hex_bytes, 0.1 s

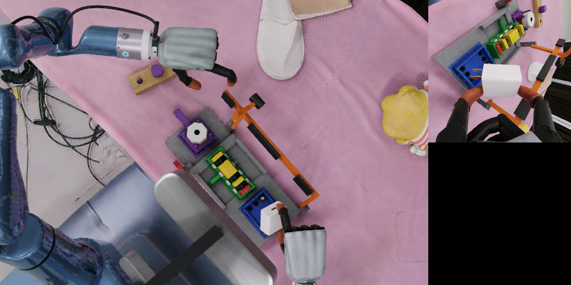R 136 1232 30, -14 72 68, -7 -69 72, 50, tips 29 96 123, 23 137 140, 4 69 73, -14 77 68, -33 79 67. L -2 1139 291, 43 83 -37, 89 -46 -1, 60, tips -16 83 130, -3 136 152, 7 71 81, 25 77 72, 45 80 77. Camera 1374, 0 99 15, 100 0 0

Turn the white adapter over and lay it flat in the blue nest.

7F67FF7D97CC844871FFF8008008008008008008008008008008008008008008007AB8738597EB7A57CB512800800800800800800800800800800800800800800800
